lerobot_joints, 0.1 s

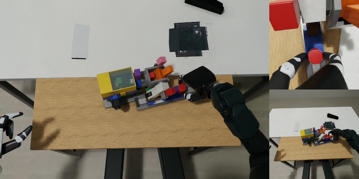R joints -41 -32 26 -4 -45 17 54, 475 -121 66, -3 38 -92, 99 14 3, 29, tips 7 74 188, 24 122 187, 7 87 132, -14 98 127, -34 112 121. L joints 17 71 -12 -20 -2 -20 48, 324 350 229, 56 -83 0, 70 47 54, 38, tips 10 97 185, 0 140 196, 15 94 146, 37 102 140, 57 114 131. Camera 180 39 1017, 29 0 -96, 1 -100 0
{"right_j1.pos": -40.7, "right_j2.pos": -31.6, "right_j3.pos": 25.7, "right_j4.pos": -3.7, "right_j5.pos": -45.5, "right_j6.pos": 17.0, "right_j7.pos": 54.0, "right_grip.pos": 30, "right_thumb_x.pos": 7.2, "right_thumb_y.pos": 73.6, "right_thumb_z.pos": 187.6, "right_index_x.pos": 24.1, "right_index_y.pos": 121.9, "right_index_z.pos": 186.6, "right_middle_x.pos": 7.1, "right_middle_y.pos": 87.2, "right_middle_z.pos": 131.7, "right_ring_x.pos": -14.5, "right_ring_y.pos": 98.1, "right_ring_z.pos": 126.9, "right_little_x.pos": -33.8, "right_little_y.pos": 112.1, "right_little_z.pos": 120.9, "left_j1.pos": 17.0, "left_j2.pos": 71.5, "left_j3.pos": -11.8, "left_j4.pos": -20.1, "left_j5.pos": -1.8, "left_j6.pos": -20.0, "left_j7.pos": 47.8, "left_grip.pos": 38, "left_thumb_x.pos": 10.0, "left_thumb_y.pos": 97.5, "left_thumb_z.pos": 185.3, "left_index_x.pos": 0.1, "left_index_y.pos": 140.5, "left_index_z.pos": 195.8, "left_middle_x.pos": 15.2, "left_middle_y.pos": 94.1, "left_middle_z.pos": 146.0, "left_ring_x.pos": 37.0, "left_ring_y.pos": 101.9, "left_ring_z.pos": 139.6, "left_little_x.pos": 57.1, "left_little_y.pos": 113.6, "left_little_z.pos": 131.4}

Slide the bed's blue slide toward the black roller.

{"right_j1.pos": -40.9, "right_j2.pos": -31.8, "right_j3.pos": 25.6, "right_j4.pos": -3.2, "right_j5.pos": -45.0, "right_j6.pos": 16.5, "right_j7.pos": 54.1, "right_grip.pos": 1, "right_thumb_x.pos": 6.8, "right_thumb_y.pos": 73.2, "right_thumb_z.pos": 187.7, "right_index_x.pos": 24.1, "right_index_y.pos": 121.9, "right_index_z.pos": 186.6, "right_middle_x.pos": 7.1, "right_middle_y.pos": 87.2, "right_middle_z.pos": 131.6, "right_ring_x.pos": -14.4, "right_ring_y.pos": 98.2, "right_ring_z.pos": 126.8, "right_little_x.pos": -33.8, "right_little_y.pos": 112.1, "right_little_z.pos": 120.9, "left_j1.pos": 17.0, "left_j2.pos": 71.5, "left_j3.pos": -11.8, "left_j4.pos": -20.1, "left_j5.pos": -1.8, "left_j6.pos": -20.0, "left_j7.pos": 47.8, "left_grip.pos": 43, "left_thumb_x.pos": 10.1, "left_thumb_y.pos": 98.0, "left_thumb_z.pos": 185.0, "left_index_x.pos": 0.2, "left_index_y.pos": 140.0, "left_index_z.pos": 195.8, "left_middle_x.pos": 15.2, "left_middle_y.pos": 94.1, "left_middle_z.pos": 146.0, "left_ring_x.pos": 37.0, "left_ring_y.pos": 101.9, "left_ring_z.pos": 139.6, "left_little_x.pos": 57.1, "left_little_y.pos": 113.6, "left_little_z.pos": 131.4}
